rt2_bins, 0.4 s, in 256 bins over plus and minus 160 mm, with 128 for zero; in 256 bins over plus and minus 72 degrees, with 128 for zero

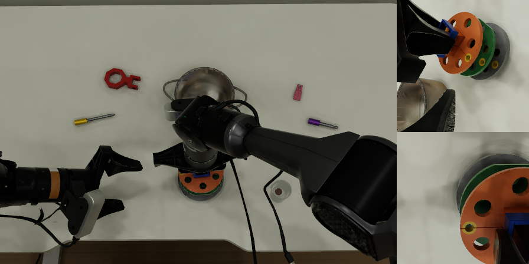R 251 -1 98, 1 -1 -100, 14 -99 1, 31. L 203 137 105, 16 -81 -57, -58 39 -72, 92. Camera 6 -3 885, 37 1 -93, 3 -100 0

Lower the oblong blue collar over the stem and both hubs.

0 128 128 121 128 128 128 187 128 128 128 128 128 128 19
